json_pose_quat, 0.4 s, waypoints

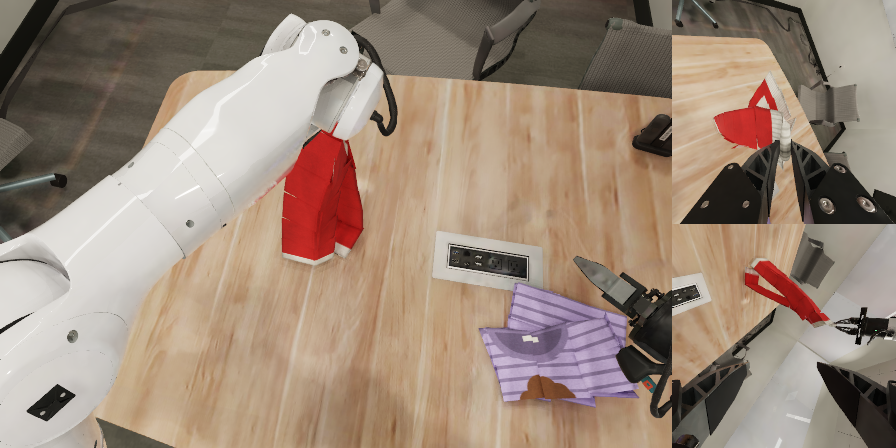R 425 -337 422, 63 73 -25, -29 52 81, 82. L 558 54 522, 63 10 -77, 74 -37 56, 11. Camera 90 -53 1054, 45 10 -89, 21 -98 0
{"right": {"position": [0.425, -0.337, 0.422], "rotation": [0.371, 0.048, 0.789, 0.488], "gripper": 0.082}, "left": {"position": [0.558, 0.054, 0.522], "rotation": [0.150, 0.767, 0.543, 0.308], "gripper": 0.011}}

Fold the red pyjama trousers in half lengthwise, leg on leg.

{"right": {"position": [0.425, -0.338, 0.422], "rotation": [0.370, 0.048, 0.788, 0.489]}, "left": {"position": [0.543, 0.113, 0.610], "rotation": [0.053, 0.722, 0.556, 0.408], "gripper": 0.000}}
